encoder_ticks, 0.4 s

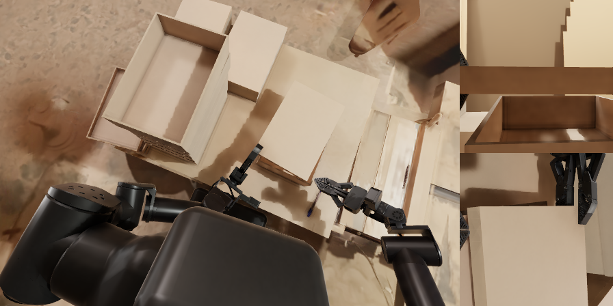R joints 0 -61 31 -78 -29 -24 55, 331 -260 138, 18 82 -54, 97 -22 -1, 0. L joints -5 19 -76 -83 -49 52 43, 367 -6 126, 97 -23 -1, -1 0 -100, 21. Camera 157 29 951, 18 7 -98, 39 -92 0
2050,1359,2402,1156,1723,1775,2676,0,1987,2261,1185,1106,1493,2637,2540,21

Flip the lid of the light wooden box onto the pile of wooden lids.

2049,1360,2402,1157,1723,1775,2676,0,1985,2268,1213,1046,1519,2598,2566,0
